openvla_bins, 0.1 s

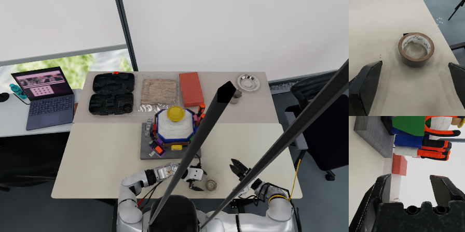R 245 201 841, -63 -55 55, -13 -62 -77, 45. L 135 304 919, 83 45 33, -27 84 -47, 68. Camera 981, 0 -49 -87

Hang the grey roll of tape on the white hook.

128 128 128 128 128 128 141 128 128 128 128 128 128 215
